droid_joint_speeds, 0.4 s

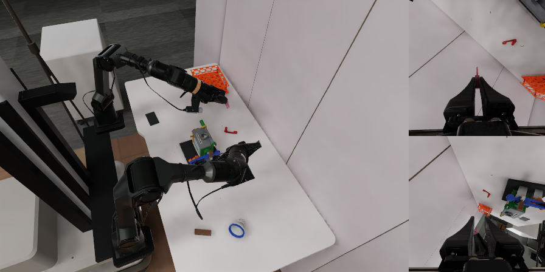R joints -3 102 -73 65 50 48, 444 -173 226, 46 69 -57, -86 18 -47, 21. L joints -42 109 -96 39 40 82, 463 23 279, 77 -15 -62, -32 76 -57, 8. Camera 134 -627 959, 22 58 -78, 93 -36 0

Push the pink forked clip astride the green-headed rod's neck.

[0.00, 0.00, 0.00, 0.00, 0.00, 0.00, 0.79, -0.51, 0.36, -0.34, 0.06, 0.56, 0.70, 1.00]
